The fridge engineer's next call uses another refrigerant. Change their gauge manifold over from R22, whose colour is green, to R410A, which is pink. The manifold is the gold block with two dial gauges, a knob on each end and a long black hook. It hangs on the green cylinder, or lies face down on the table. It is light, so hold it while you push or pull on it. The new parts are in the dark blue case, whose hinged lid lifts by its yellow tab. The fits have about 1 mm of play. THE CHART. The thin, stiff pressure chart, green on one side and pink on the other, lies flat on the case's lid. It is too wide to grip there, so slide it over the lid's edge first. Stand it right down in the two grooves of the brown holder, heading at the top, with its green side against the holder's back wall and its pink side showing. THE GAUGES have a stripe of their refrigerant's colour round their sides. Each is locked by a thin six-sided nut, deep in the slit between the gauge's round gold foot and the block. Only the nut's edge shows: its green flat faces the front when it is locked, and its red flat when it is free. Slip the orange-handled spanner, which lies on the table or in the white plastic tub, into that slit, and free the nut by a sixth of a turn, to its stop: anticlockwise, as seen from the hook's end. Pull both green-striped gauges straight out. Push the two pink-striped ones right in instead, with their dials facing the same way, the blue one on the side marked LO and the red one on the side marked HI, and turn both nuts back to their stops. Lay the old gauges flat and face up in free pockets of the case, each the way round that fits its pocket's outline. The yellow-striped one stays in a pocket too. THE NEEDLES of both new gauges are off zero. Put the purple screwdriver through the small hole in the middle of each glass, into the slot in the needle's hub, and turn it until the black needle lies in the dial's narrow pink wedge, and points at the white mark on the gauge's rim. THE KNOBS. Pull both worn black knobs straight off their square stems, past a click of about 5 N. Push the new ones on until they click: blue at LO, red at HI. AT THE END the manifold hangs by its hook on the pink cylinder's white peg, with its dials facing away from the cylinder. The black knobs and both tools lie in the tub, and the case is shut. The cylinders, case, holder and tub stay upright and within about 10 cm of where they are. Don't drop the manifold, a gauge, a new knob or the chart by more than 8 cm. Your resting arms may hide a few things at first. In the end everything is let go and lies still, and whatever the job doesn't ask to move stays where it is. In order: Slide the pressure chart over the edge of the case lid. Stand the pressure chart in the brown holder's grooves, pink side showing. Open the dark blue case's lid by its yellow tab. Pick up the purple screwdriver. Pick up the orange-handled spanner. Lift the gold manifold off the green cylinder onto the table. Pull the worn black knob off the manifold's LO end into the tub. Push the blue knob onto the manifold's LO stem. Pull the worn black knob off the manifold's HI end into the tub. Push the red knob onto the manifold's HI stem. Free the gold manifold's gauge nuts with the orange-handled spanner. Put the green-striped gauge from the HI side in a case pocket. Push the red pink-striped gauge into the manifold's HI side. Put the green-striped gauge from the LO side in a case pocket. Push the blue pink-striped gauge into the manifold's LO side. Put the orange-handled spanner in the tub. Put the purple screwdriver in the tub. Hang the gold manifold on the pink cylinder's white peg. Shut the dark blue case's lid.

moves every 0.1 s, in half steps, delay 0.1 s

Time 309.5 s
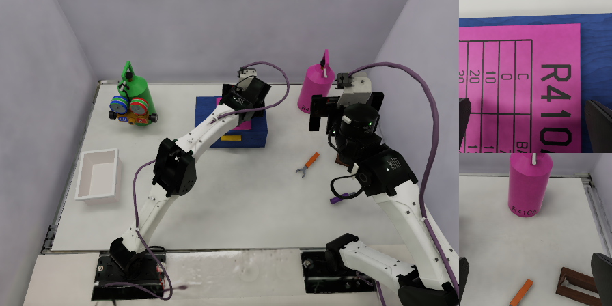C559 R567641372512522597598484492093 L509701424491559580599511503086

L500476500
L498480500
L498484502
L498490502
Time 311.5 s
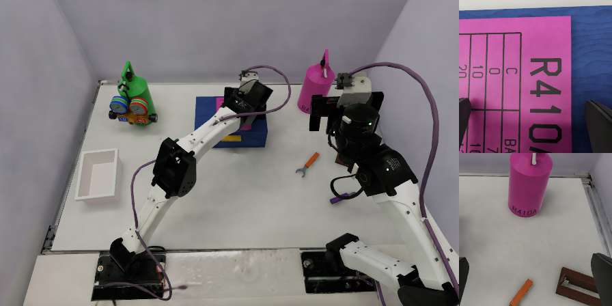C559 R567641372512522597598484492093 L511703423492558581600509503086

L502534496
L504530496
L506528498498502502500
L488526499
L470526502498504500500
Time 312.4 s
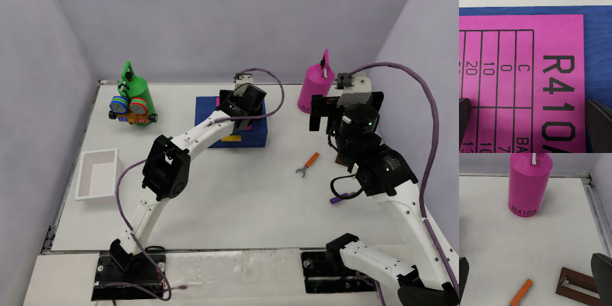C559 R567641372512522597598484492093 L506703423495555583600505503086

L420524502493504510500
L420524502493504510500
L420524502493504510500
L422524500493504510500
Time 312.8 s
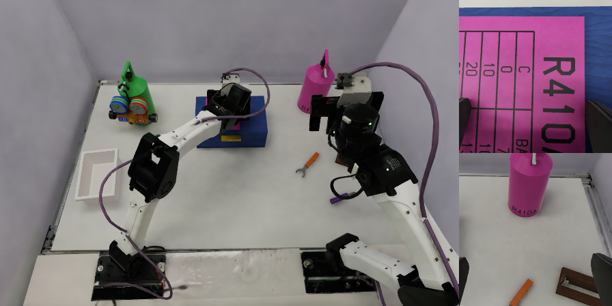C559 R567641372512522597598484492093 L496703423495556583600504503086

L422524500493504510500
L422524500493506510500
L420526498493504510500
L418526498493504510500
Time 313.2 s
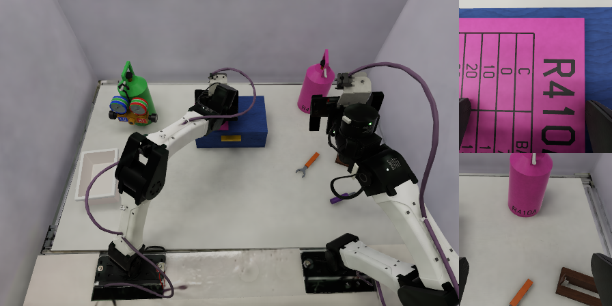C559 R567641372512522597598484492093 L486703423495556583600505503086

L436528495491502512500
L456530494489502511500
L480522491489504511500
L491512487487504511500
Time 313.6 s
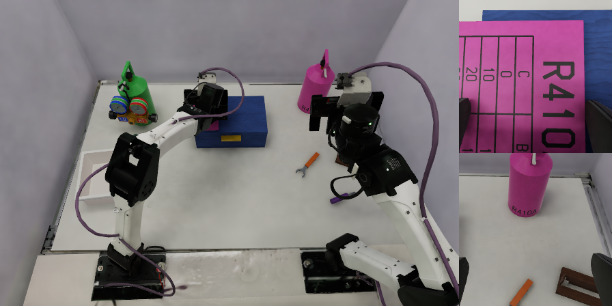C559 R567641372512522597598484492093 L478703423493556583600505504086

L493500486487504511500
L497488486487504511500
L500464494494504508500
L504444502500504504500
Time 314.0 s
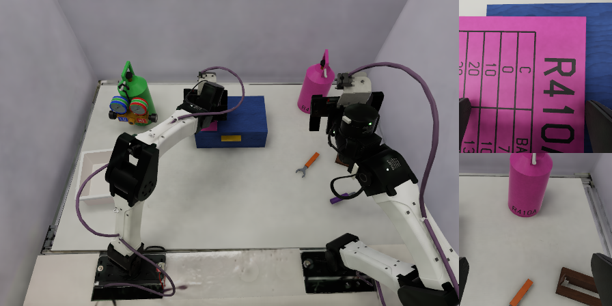C559 R567641372512522597598484492093 L478702422492559580600508504086

L502454504
L500472502
L498490498498504504500
L498492498
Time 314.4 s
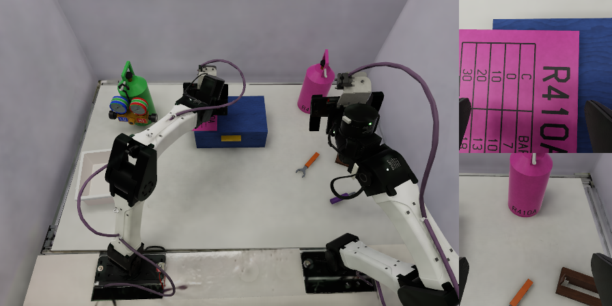C559 R567641372512522597598484492093 L478697422492559581600508504086

L500490502
L502488502
L502488504
L502492502
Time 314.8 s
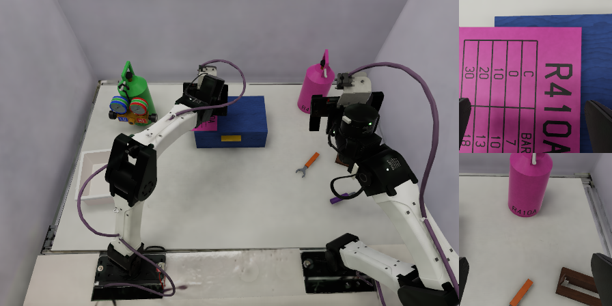C559 R567641372512522597598484492093 L478696422492559580600509503086

L502494500
L504496500
hold
hold
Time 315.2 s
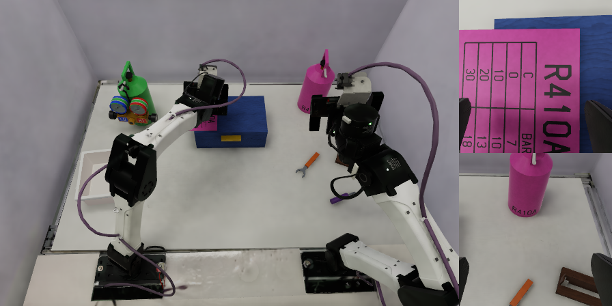C559 R567641372512522597598484492093 L478696422493559580600510502086

hold
hold
hold
L486494457506506500460
L475486415510514501460
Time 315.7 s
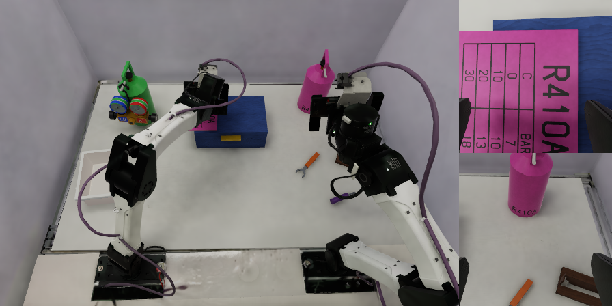C559 R567641372512522597598484492093 L478695422493559580600509502080

L456490380518530509460
L462480382527548513482
L472486420537562518488
L481502451539570526500
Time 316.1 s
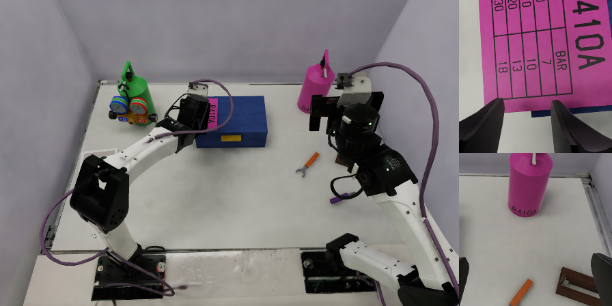C559 R567641372512522597598484492093 L469695401501556583598515488032

L485510479542572530500
L479514489544570532500
L478508493546570533500
L484498495548572533500
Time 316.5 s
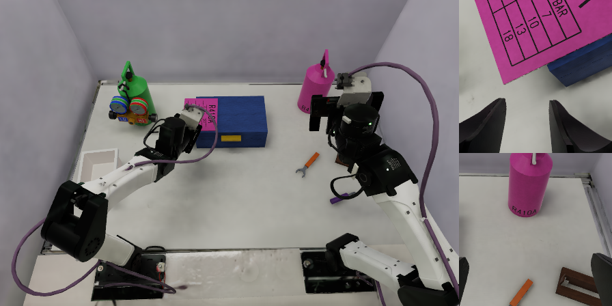C559 R567641372512522597598484492093 L463698393522546586587531462031

L488492499552568535500
L490496497554564539500
L490500495560556543500
L492500494566550544500
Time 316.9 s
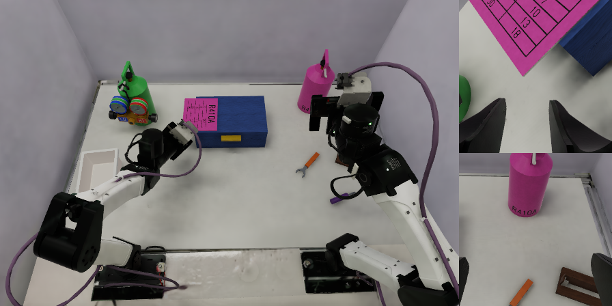C559 R567641372512522597598484492093 L458700391540534585567552447031

L492498496570546544500
L494496498574544544500
L494500500574542544500
L496500498574542546500
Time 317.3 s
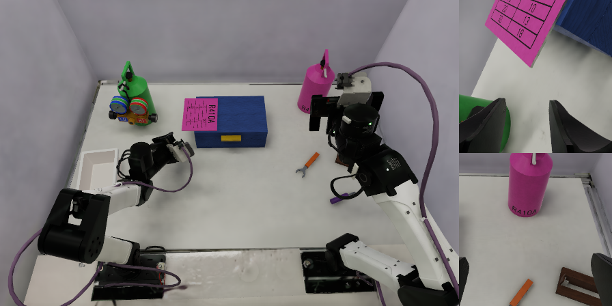C559 R567641372512522597598484492093 L455702390551520583544577454031

L496496502576542546500
L496490506576542546500
L500502530568538544500
L505514552560534541500
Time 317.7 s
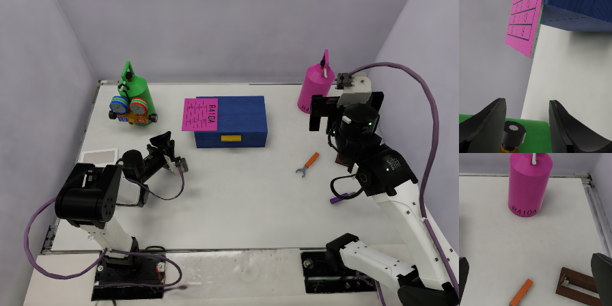C559 R567641372512522597598484492093 L451706393562509578519595473031

L525508597548526531500
L537506626537516522500
L533504590523510511500
L522514541510506507500
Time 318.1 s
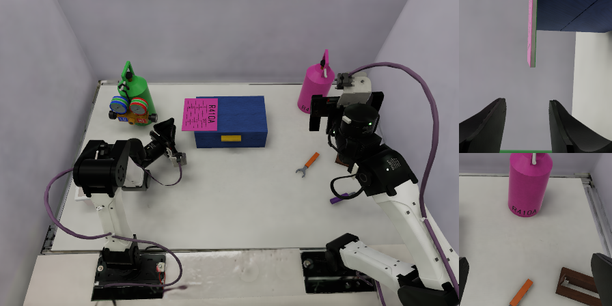C559 R567641372512522597598484492093 L453705410569500572503600497031

L510538499494504504500
L505542490490502501500
L505542490490502501500
L505544490490502499500
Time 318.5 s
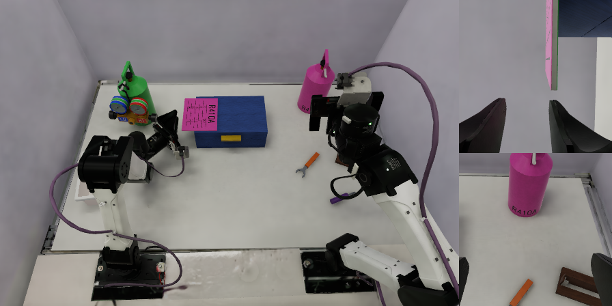C559 R567641372512522597598484492093 L454703414570498571501600502031

L505542490490502499500
L505532490492502500500
L504510492
L502494496
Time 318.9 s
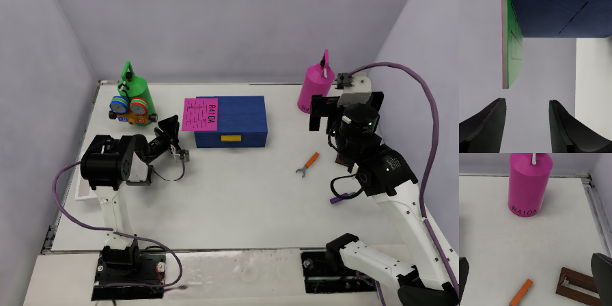C559 R567641372512522597598484492093 L455709412570502571501600497031

L502490498
L500492500
L500494500
L500494500
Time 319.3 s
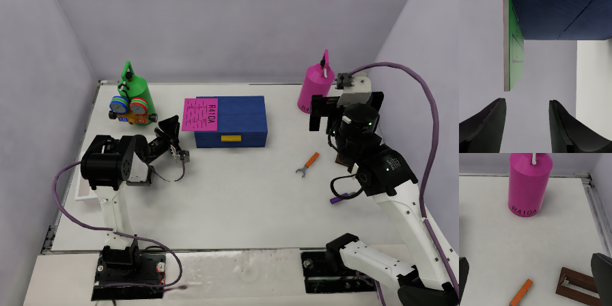C559 R567641372512522597598484492093 L455709412571501571501600498031

L500496500
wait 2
L513496515498498500500
L525496525496496500500
L523496527
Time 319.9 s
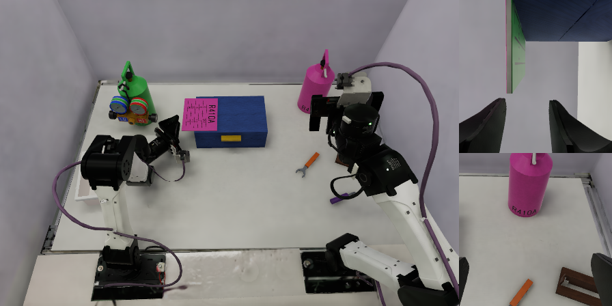C559 R567641372512522597598484492093 L456708412572501570501600498031

L518496533496494500500
L508502532496492500500
L508502534496492502500
L506506528494494502500
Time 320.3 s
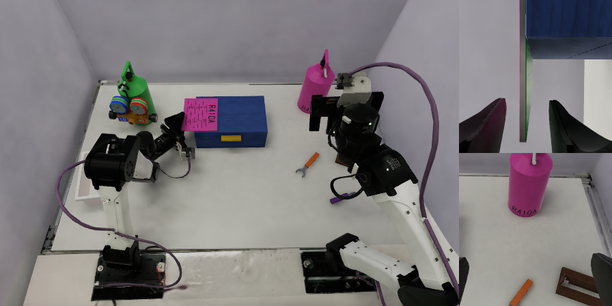C559 R567641372512522597598484492093 L461706415572500569501600500031

L505514524492494502500
L501516524494494502500
L505514526496494500500
L507512526496496500500
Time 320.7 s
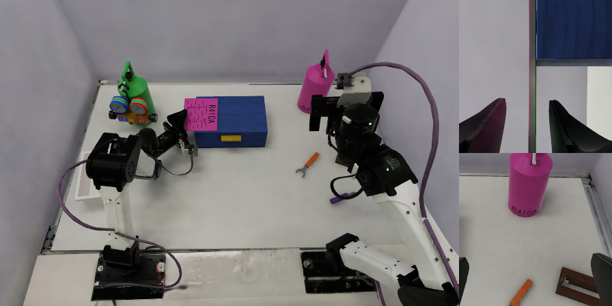C559 R567641372512522597598484492093 L463706417572500569501600500031

L507514524494496500500
L501512520494496500500
L499512518496496500500
L495514516494494502500
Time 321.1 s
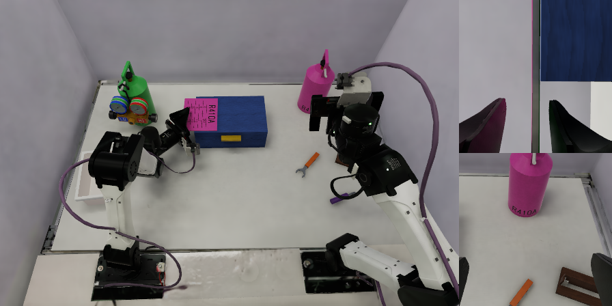C559 R567641372512522597598484492093 L465705418573499569501600501031

L495516514494494502500
L495514514494494500500
L493512514496494500500
L493510512496496500500
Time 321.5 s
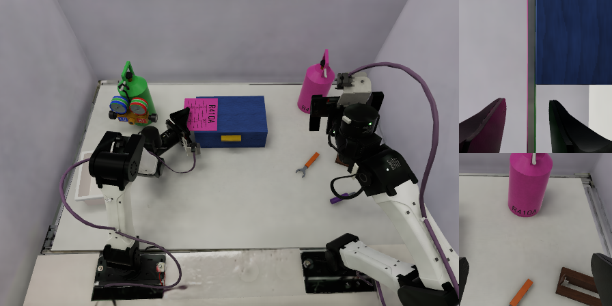C559 R567641372512522597598484492093 L465706419572500569501600500031

L496510508
L498506504496498500478
L498502502498498500478
L498500502500500500484
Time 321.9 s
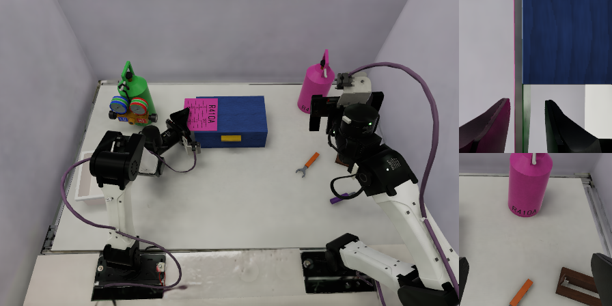C559 R567641372512522597598484492093 L464707420571501570500600498017

hold
hold
hold
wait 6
L502498498500500500493
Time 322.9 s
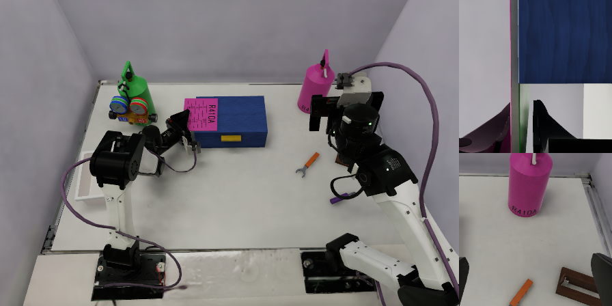C559 R567641372512522597598484492093 L464707420571501571500600498007

L502498498500500500493
hold
hold
L498504498
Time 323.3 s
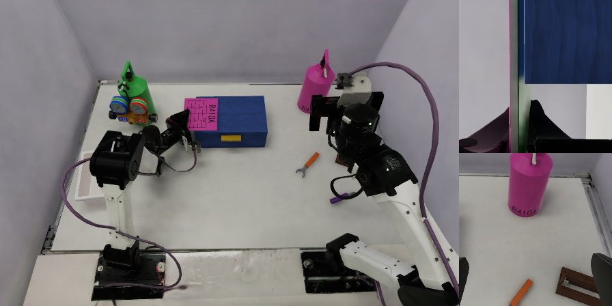C559 R567641372512522597598484492093 L464707420571501571500600499003

hold
hold
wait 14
R488536493472484495460 L496484498496500500498
R479574485444466491460 L492466496492498500498
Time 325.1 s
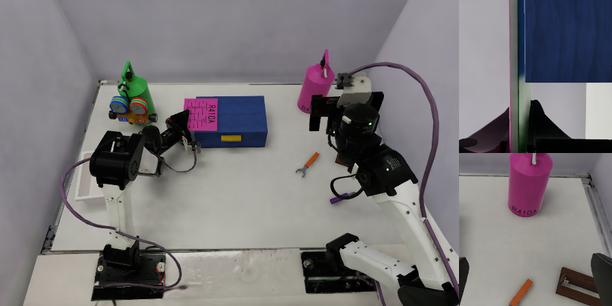C559 R567642372512523597598483492087 L464707420571501571500600499003

R475592481426460494460 L520446471486498493498
R471594474420458500486 L549432449487500487498
R468592468419462512490 L584426426489500481498
R468584462421466522500 L611422414491504477498
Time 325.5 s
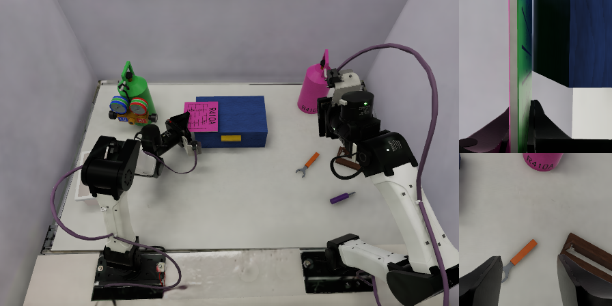C559 R566653373500552586598482511041 L467704414570508571502599487003

R468572464424472536500 L617428410491502474498
R466566466428476544500 L609434414492500472498
R464556468429480550500 L607440418492496470498
R460548466433482557500 L605442417492496470498
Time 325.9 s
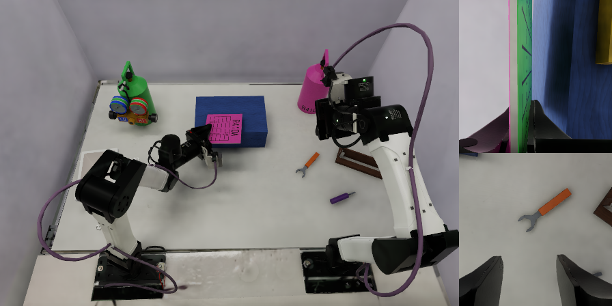C559 R565665371484578561597502523040 L487699396575510565509597475003

R460536468435484561500 L607446416492496468498
R460530468437488563500 L607448416492496466498
R460518470438490565500 L611452414492498464498
R459512472440492567500 L615456412490500463498
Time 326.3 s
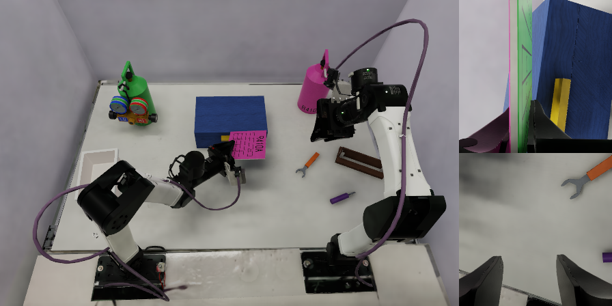C559 R563673370462586534592533519040 L507699379579511561515592464003

R459504474444496571500 L579454446498500470498
R461498478446500573500 L547450482505498474498
R463492482452506576500 L517444517511494477498
R465486488456512578500 L509438526513492477498
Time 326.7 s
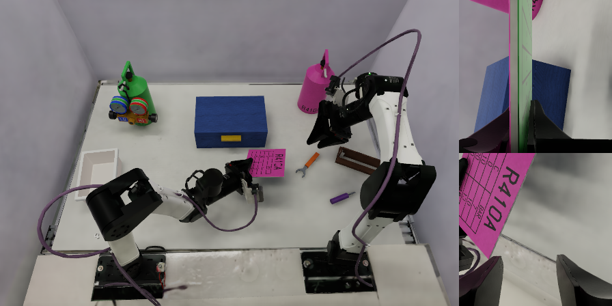C559 R560678370438578512579561504040 L518701366582512556517588456003

R466484490460518580500 L513434525515496477498
R469488488460522582500 L513432523515496479498
R464498492460526580500 L513432523515498479498
R464502500462530578500 L515432521515498479498
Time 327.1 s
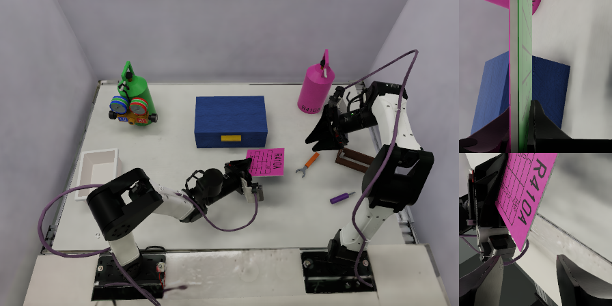C559 R558681370418557507555582485040 L518701367581512557518588456003

R442504499469522558500 L513438519515498479498
R424504500476514541500 L507452510513498483498
R438494503485508527500 L504468504511500487498
R454478502493504520500 L502476502507500490498
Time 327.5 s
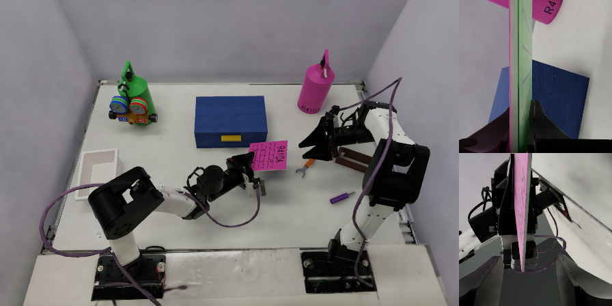C559 R552687368408539508534588467040 L520696369581505558524588460003

R478464503499506516500 L500482502504500494498
R488464499499506514500 L500490500
R490466493497504514500
R492470492495504514500
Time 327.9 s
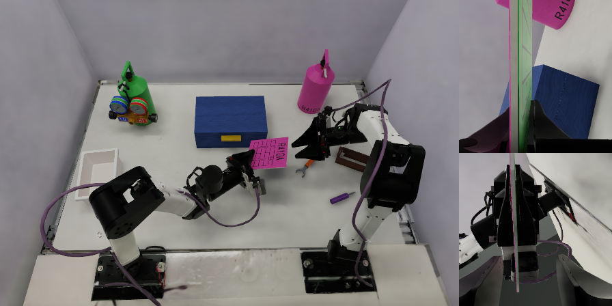C559 R548687370407537508532589467040 L520694369581501559527588462003

R492474492493502512500
R494480492494502508500
R496488494494500506500
R498494496
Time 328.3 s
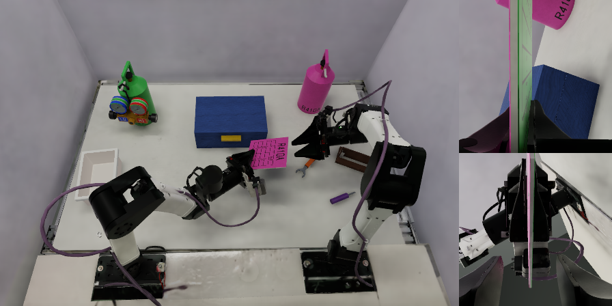C559 R548684369406533509528590466040 L520694369581501559527588462003

hold
hold
hold
R502504502
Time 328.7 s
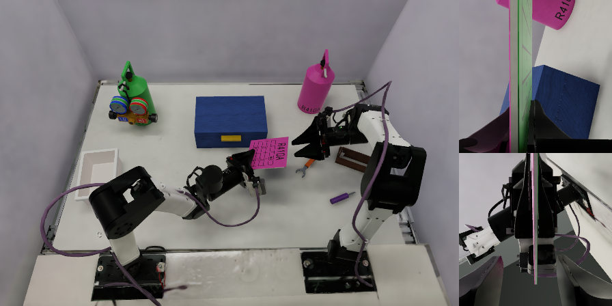C559 R547683368405531509526589464040 L520694369581501559527588462003

R502504502
R502504502
R502504502
R500504502
R500504502
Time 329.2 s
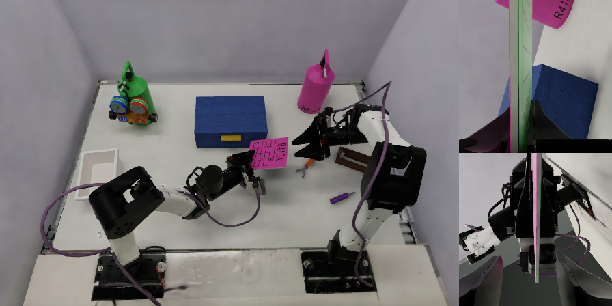C559 R547683368405531509526589464040 L520694369581502559526588461003

R500504502
R502504502
R502504502
R502504502
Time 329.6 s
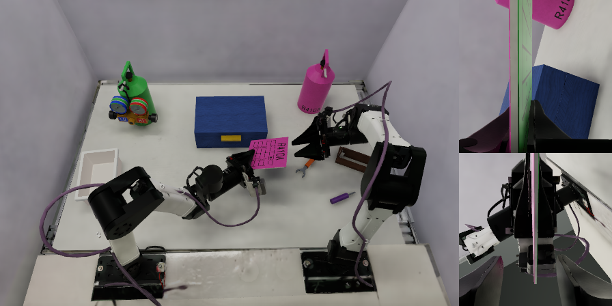C559 R547683368405531508526590464040 L520694369581501559526588462003

R484512505502502498500
R472518508500506498500
R470518508500506498500
R466510504
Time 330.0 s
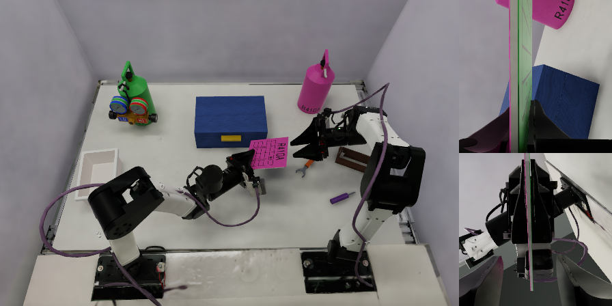C559 R546686369406532509526589462040 L520694369581501559526588462003

R470502508506504498500
R472504504
R474504501
R476502501502502500500
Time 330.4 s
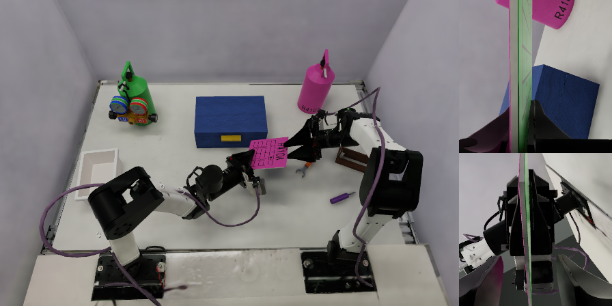C559 R542687369406532510526589463040 L520694369581501559526588462003

R478500499
R478502497500500500500
R484500493
R488498491498500498500
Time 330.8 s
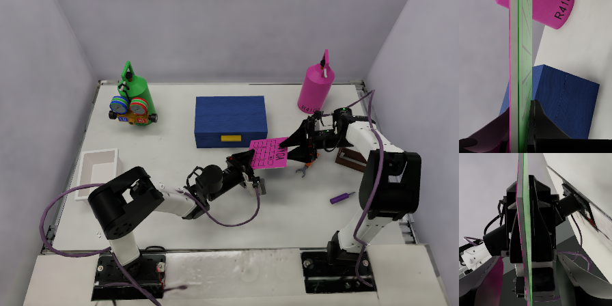C559 R539688369406532510526589462040 L520694369581501559526588462003

R492496492
R494496492
R494496492
R494498492
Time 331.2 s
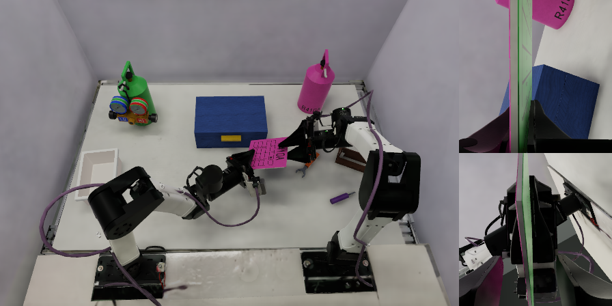C559 R538688369406532510525589461040 L520694369581501559526588462003

R494498492502500498468
R496498494502500498468
R498500498502500498478
hold
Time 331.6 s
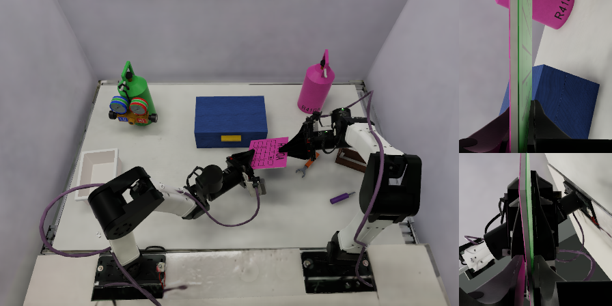C559 R538687368406532510526589462007 L520693369581501559526588462003

hold
hold
hold
hold
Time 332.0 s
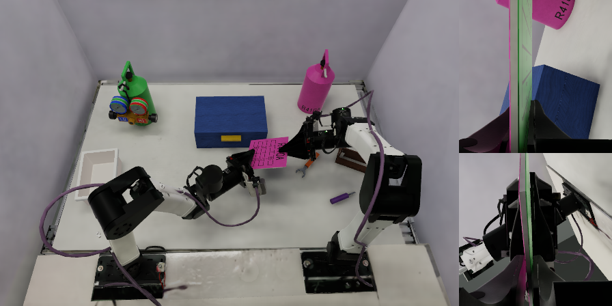C559 R538687368406532510526589462007 L520693369581501559526588462003

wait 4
R500502500498500500493
R500502500498500500493
hold
hold
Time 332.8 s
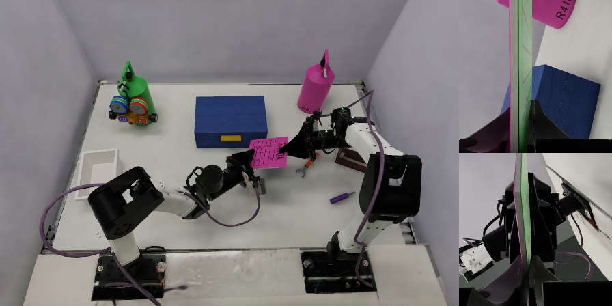C559 R538687368406533510526589462003 L520693370581501559527588462003

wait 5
L500500500500500500528
L500500500500500500528
L483500489502500500524
L471500478
L463500474
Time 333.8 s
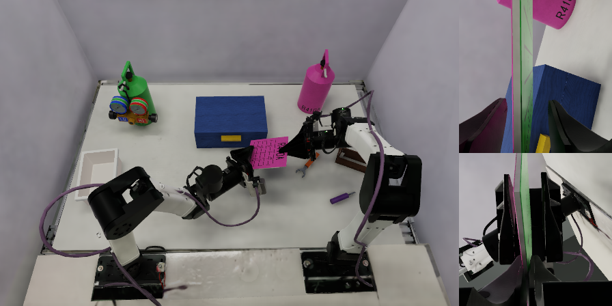C559 R538687368406533510526588462003 L519693369581501559527588462030

L463498474
L469500478
L473506481
L475508485
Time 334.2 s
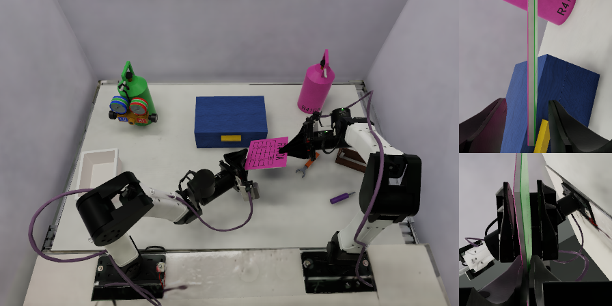C559 R538688368406533510526588461003 L514692366581500559527588462030

L479508485
L479506487
L479506487
L479506487
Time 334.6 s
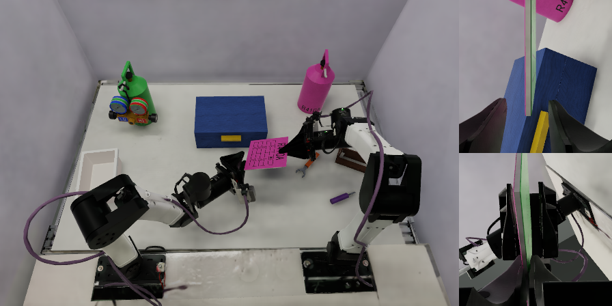C559 R538688368406533510527588461003 L512693364581501559527588462030

L485506489
L488506493
L492506496
L492508498
